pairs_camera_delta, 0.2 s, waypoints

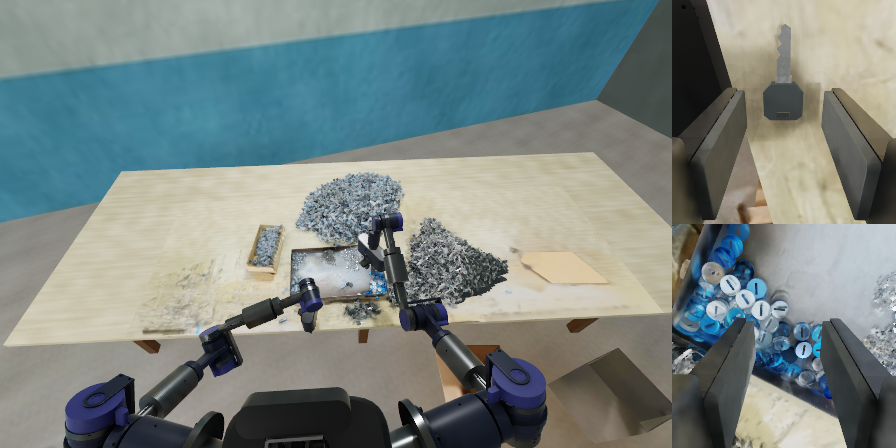R 150 201 1338, 1 66 75, -58 -61 55, 28. L -95 415 1281, 2 67 75, 14 -74 66, 33. Camera 1252, -2 -67 -75

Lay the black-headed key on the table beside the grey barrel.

R: position x=-3 y=-1 z=+0 rotation rx=-0.2 ry=-0.5 rz=-0.3 grip=-1 | L: position x=+0 y=+1 z=+2 rotation rx=+0.1 ry=-0.1 rz=+0.2 grip=-1
